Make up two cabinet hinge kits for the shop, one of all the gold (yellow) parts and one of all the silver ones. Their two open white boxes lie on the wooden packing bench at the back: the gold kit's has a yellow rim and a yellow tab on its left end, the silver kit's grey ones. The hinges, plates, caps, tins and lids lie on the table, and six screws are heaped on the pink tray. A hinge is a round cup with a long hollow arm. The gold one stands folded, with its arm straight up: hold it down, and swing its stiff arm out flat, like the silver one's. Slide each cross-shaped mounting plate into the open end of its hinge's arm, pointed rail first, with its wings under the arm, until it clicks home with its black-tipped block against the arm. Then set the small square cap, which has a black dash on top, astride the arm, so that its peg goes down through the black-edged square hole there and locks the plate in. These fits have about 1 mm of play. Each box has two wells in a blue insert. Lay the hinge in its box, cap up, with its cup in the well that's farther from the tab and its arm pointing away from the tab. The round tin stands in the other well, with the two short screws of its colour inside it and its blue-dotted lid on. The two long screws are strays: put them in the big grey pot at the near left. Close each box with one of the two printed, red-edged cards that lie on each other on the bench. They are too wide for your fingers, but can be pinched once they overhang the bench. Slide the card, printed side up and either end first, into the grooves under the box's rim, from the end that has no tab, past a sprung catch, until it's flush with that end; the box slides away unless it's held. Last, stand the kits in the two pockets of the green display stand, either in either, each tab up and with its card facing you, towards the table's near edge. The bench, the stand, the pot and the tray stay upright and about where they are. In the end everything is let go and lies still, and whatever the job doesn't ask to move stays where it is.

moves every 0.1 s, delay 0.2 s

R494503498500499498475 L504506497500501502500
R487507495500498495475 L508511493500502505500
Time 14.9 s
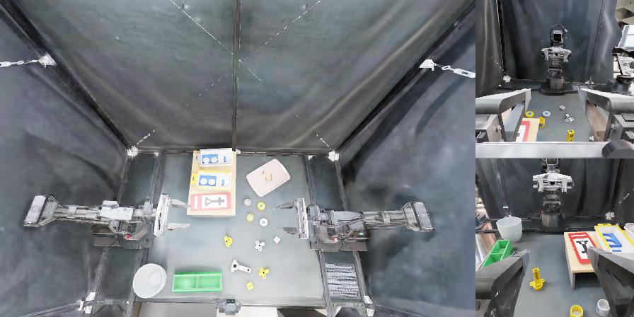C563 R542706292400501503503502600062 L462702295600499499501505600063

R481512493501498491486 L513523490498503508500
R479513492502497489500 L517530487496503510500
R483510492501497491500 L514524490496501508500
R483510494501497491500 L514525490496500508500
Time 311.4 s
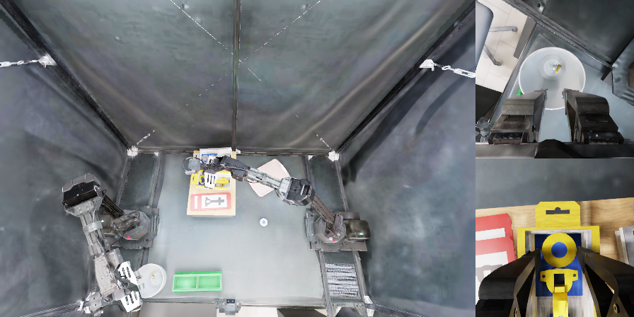C563 R465742345448585503507501600038 L413738235498600502548503412019

R501504500
R500500500
hold
hold
R499496500
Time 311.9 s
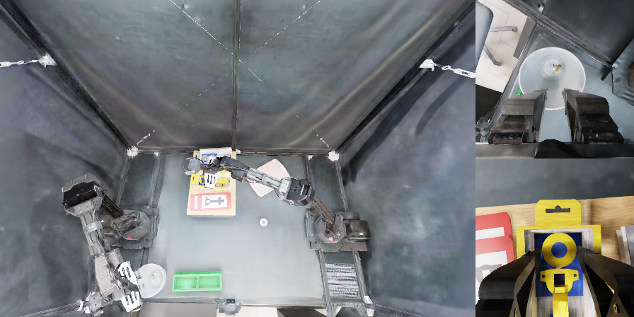C563 R465743345449586502507501600038 L413738235498600502548503412019

R499496500
R499496500
R499496500500500502514
R499496500500500502506
R500496500
R501498500
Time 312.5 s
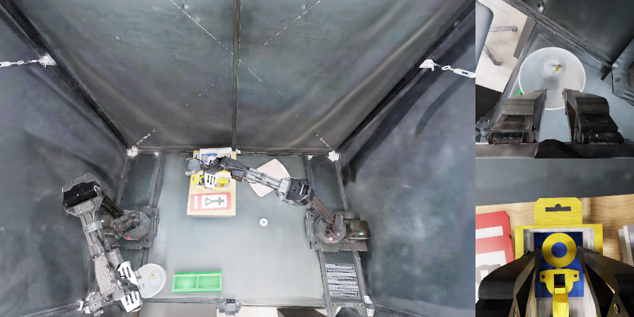C563 R465744345449586502507501600039 L413738235498600502548503412019

R501498499
R501497500
R501498500
R501498499
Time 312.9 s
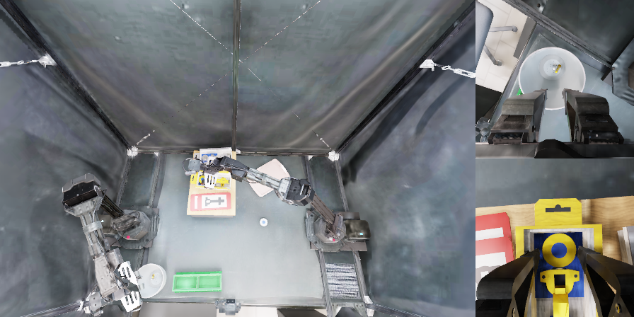C563 R464744345448586502507501600040 L413738235498600502548503412019

R500490500501500501500
R501483501501500502500
R501467500503500505500
R500452500504500508500
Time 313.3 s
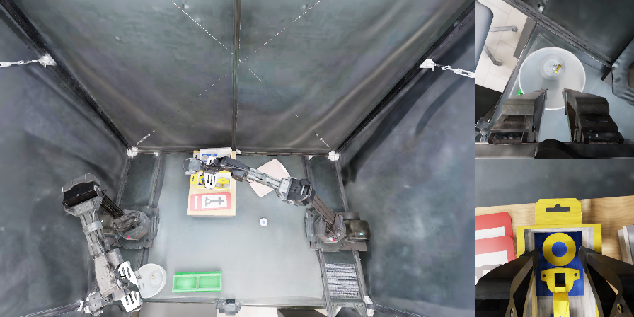C563 R465743345448586502507501600042 L413738235498600502548503412019

R502458500505501508500
R503471498505502506500
R515482492506504504500
R525488485507504503500
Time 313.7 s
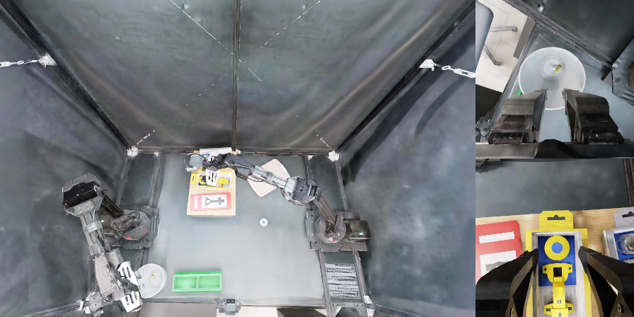C563 R466729345442581506507498600043 L413738235498600502548503412019

R520491486506503502500
R522500485506502502513
R528510485506502501513
R531511484507502502507
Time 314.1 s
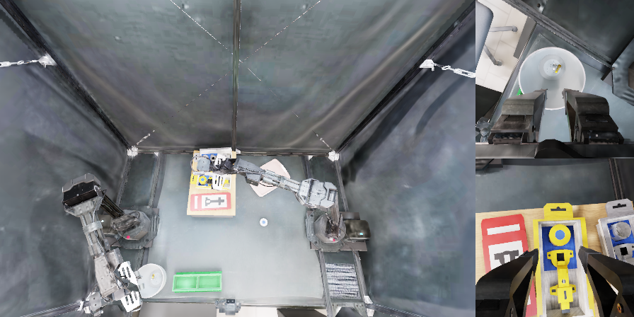C563 R473724341439578514511491599045 L413738235498600502548503412019

R531513482507500502500
R531517482507499503500
R530519483507499502500
R530521483506498503500
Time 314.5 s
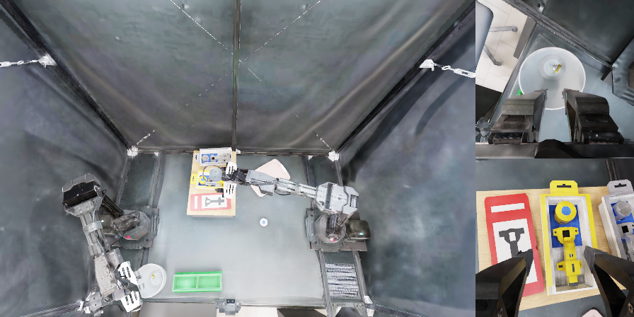C563 R484726335437574521513483598055 L413738235498600502548503412019

R530523482506496504500
R529523483506496504500
R529525482505496503500
R529527481504495503500
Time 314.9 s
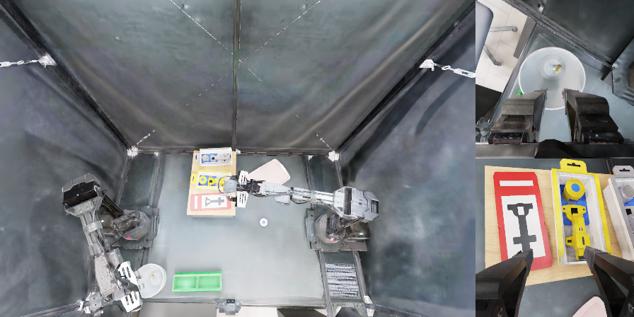C563 R496731328432569525511476597055 L413738235498600502548503412019

R528528482504494503500
R528528482503494504500
R529530482501493503500
R528530482501493503500
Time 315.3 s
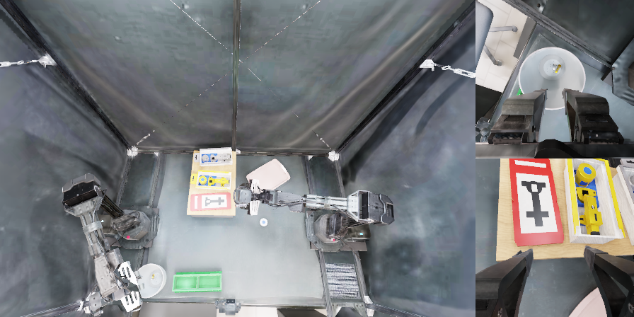C563 R507736322426562524508472596055 L413738235498600502548503412019

R528531482500493502500
R529533482498493502500
R529533483498493501500
R529533484497493501500
